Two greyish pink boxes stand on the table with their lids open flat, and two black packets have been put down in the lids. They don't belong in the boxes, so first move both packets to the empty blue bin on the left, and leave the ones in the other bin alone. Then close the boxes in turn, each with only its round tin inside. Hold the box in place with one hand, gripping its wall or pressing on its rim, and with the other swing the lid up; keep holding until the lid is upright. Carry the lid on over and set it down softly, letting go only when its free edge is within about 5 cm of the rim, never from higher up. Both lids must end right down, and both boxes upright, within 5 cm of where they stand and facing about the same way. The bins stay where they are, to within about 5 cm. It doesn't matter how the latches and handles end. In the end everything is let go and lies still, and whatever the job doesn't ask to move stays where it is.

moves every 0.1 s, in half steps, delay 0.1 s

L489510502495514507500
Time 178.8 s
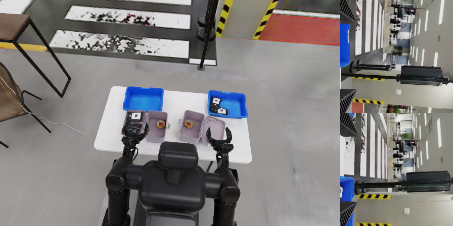C561 R583758375499498600600505501104e569757226 L460761386522491597597494477104e443759239

L477522502489528517500
L467522505490530523500e368478527
L467524505491530521500e367468533
L469530503488532522500
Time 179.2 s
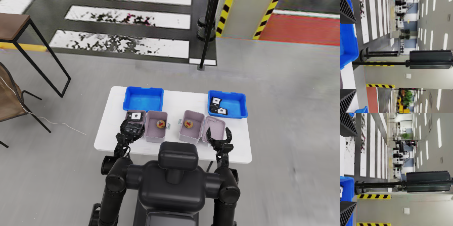C561 R583758375499498600600505501104e569757226 L456764387541500591591501459104e427757243

L467530503489530520500
L467526505489530520500
L467528505489530520500
L467526507489530520500
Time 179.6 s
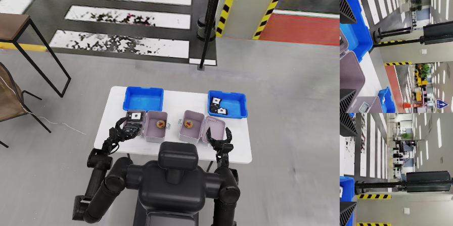C561 R583758375499498600600505501104e569757226 L452770386558514580580508441104e411752250

L467528507489530520500
L467526507491530521500
L467526507489530518500
L468526507489530518500
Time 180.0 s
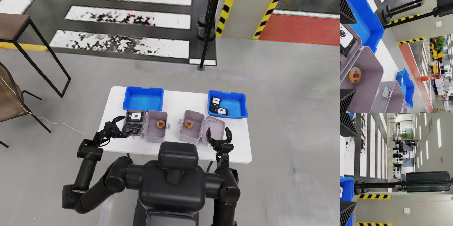C561 R583758375499498600600505501104e569757226 L446776387572529563562513423104e398746262

L470526507489532518500
L471530505489532518500
L468530507489530520500
L471530505489530520500
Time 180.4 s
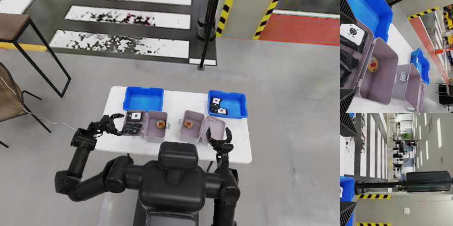C561 R583758375499498600600505501104e569757226 L440782387580546538537513408104e390739279

L470528507489530518500
L471530505489530518500
L475528506491528519500
L485516508494518511500
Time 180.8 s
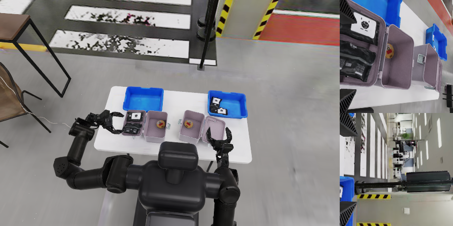C561 R583758375499498600600505501104e569757226 L434788387579559515513508401104e388735294

L489514506494514509500
L491518503494516509500
L493514505497514508500
L493512505497512508500
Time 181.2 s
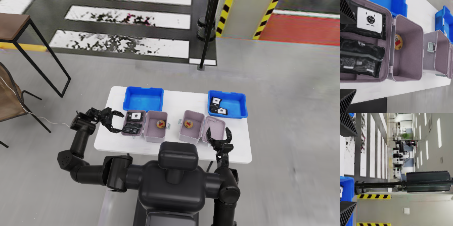C561 R583758375499498600600505501104e569757226 L432792387576565503500504400104e390736302

L495508503497508504500
L499508504497508504500
L500514500495512507500
L502512502497512508500e507492530
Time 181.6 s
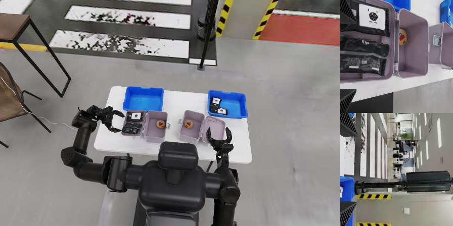C561 R583758375499498600600505501104e569757226 L431794387572569495492501400104e392737307

L502506502499506504500e501488516
L496502501
hold
hold
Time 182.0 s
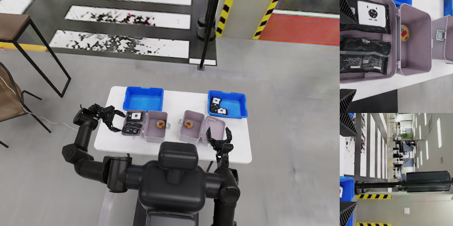C561 R583758375499498600600505501104e569757226 L431795388570570492488500401104e393736311

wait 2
L517518497500506498500
L533536493502512498500
L540544492502512498500
L535538495502512500500
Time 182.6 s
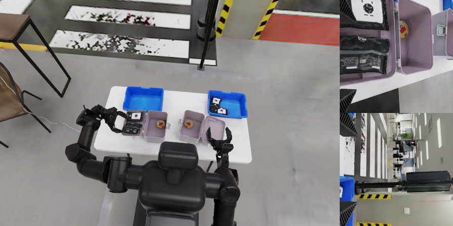C561 R583758375499498600600505501104e569757226 L435800387570570489483501401104e396739312

L531532497500506500500e512504514
L529526497e505500509
L513520496500502502460
L510512500500502500460
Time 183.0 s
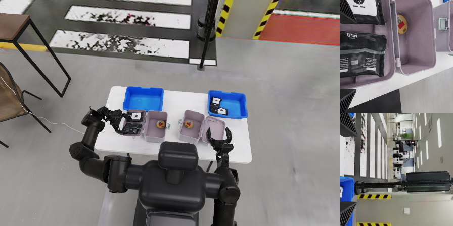C561 R583758375499498600600505501104e569757226 L441806386570570486479502402103e398741315

L508506503500500500460
L503502505500500500462
L503500505500500500478
L504502503500500500483e495490505
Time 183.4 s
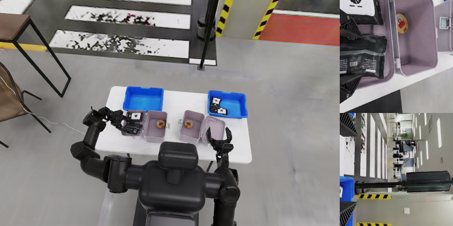C561 R583758375499498600600505501104e569757226 L442807387570570486479502402065e399741315

L502494500500500500483e489486502
L496488497500500502483
L500462500
L500440500
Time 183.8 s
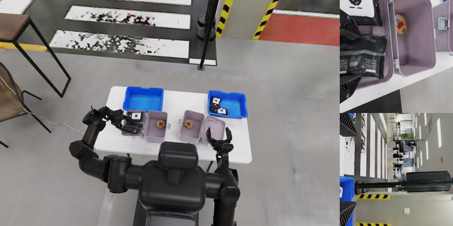C561 R583758375499498600600505501104e569757226 L442805387570570486479502402065e397739315

L500428502
L500428500
L500458498
L500486500
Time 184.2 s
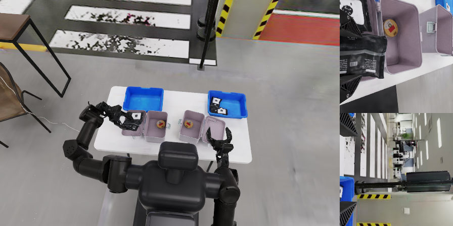C561 R583758375499498600600505501104e569757226 L442793387570570486479502402065e393733313

hold
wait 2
L509492520500484500490
L516482541498468500490
L516480549500464500490
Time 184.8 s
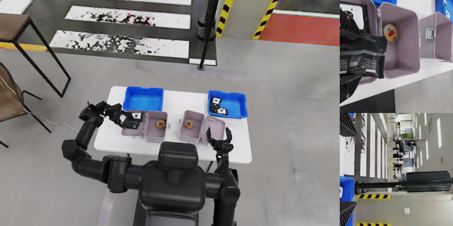C561 R583758375499498600600505501104e569757226 L444790390571570492487501401065e391732312

L520486552500464502490
L520490550498466502490
L520490552500466500490
L522492554500464500490
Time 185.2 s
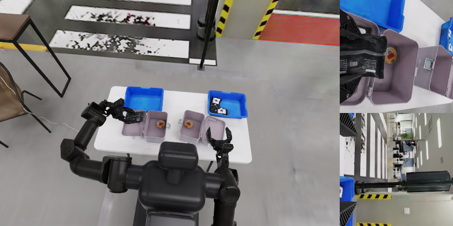C561 R583758375499498600600505501104e569757226 L447788401569571510515500401065e390731311

L524494552500464500490
L526494555500466500490
L523494556500466500490
L523496556500464500490
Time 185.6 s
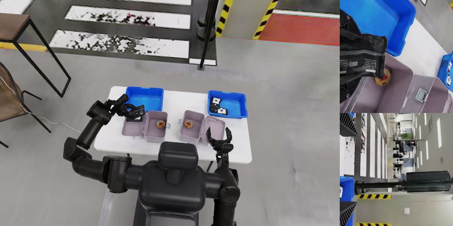C561 R583758375499498600600505501104e569757226 L451788413564572528541500409065e392733313

L524496554500464500490
L526498555500464500490
L523500556500464500490
L524502554500466500490
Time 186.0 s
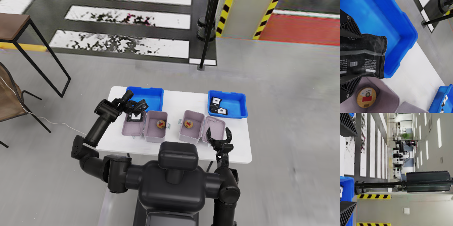C561 R583758375499498600600505501104e569757226 L454789423554573542562499421065e398739317

L524502554500464500490
L521506556500464498490
L522510554500464498490
L516516553500462500490
